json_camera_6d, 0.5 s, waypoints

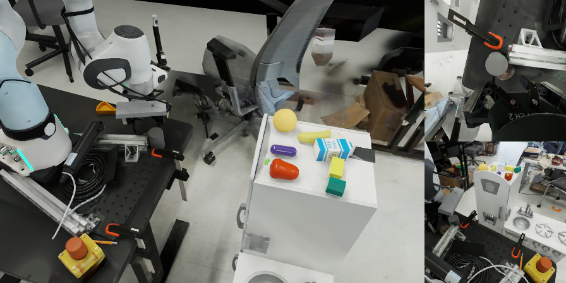R -209 -40 1045, -2 67 74, -100 6 -8, 72. Camera 744, 0 -70 -72
{"arm": {"position": [-0.209, -0.040, 1.045], "rotation": [0.096, 0.740, -0.665, -0.995, 0.057, -0.080], "gripper": 0.072}}

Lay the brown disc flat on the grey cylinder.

{"arm": {"position": [-0.208, -0.022, 1.061], "rotation": [0.156, 0.753, -0.640, -0.987, 0.104, -0.119], "gripper": 0.072}}
